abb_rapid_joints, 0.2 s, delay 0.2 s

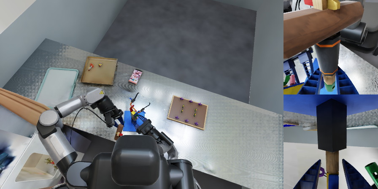R joints 12 -22 25 -123 -50 23 48, 359 -2 124, 70 66 -26, -68 73 0, 41. L joints -86 64 -81 -91 -41 -77 37, 280 82 195, -50 -48 -72, -39 87 -31, 24. Camera 30 -36 1193, 43 -1 -90, 1 -100 2
T_ROB_R: MoveAbsJ [11.9,-21.7,25.2,-122.9,-49.9,22.6,48.2], vmax, fine, tool0;
T_ROB_R: g_MoveTo 41.0;
T_ROB_L: MoveAbsJ [-85.9,63.6,-81.5,-91.0,-41.3,-77.3,36.5], vmax, fine, tool0;
T_ROB_L: g_MoveTo 23.8;

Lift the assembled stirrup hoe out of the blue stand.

T_ROB_R: MoveAbsJ [10.9,-20.8,25.4,-121.9,-49.5,23.0,48.3], vmax, fine, tool0;
T_ROB_R: g_MoveTo 39.6;
T_ROB_L: g_MoveTo 0.0;
